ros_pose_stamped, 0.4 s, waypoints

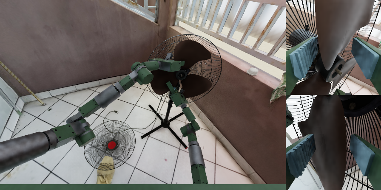R 738 -176 646, 83 43 36, 55 -52 -65, 52. L 761 -201 790, 56 -80 -23, -74 -60 29, 51. Base. Camera 137 1 1153, 71 0 -71, 0 -100 0
right_pose: {position: {x: 0.7380, y: -0.1764, z: 0.6457}, orientation: {x: -0.560, y: 0.083, z: -0.668, w: 0.482}}
right_gripper: {position: 0.0525}
left_pose: {position: {x: 0.7606, y: -0.2007, z: 0.7902}, orientation: {x: 0.742, y: -0.254, z: 0.500, w: 0.367}}
left_gripper: {position: 0.0514}
base: {forward: 0.0000, left: 0.0000, turn_left: 0.000}

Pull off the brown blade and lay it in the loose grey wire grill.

right_pose: {position: {x: 0.7386, y: -0.1753, z: 0.6475}, orientation: {x: -0.557, y: 0.083, z: -0.667, w: 0.489}}
right_gripper: {position: 0.0000}
left_pose: {position: {x: 0.7617, y: -0.2037, z: 0.7914}, orientation: {x: 0.739, y: -0.256, z: 0.505, w: 0.366}}
left_gripper: {position: 0.0000}
base: {forward: 0.0000, left: 0.0000, turn_left: -0.001}
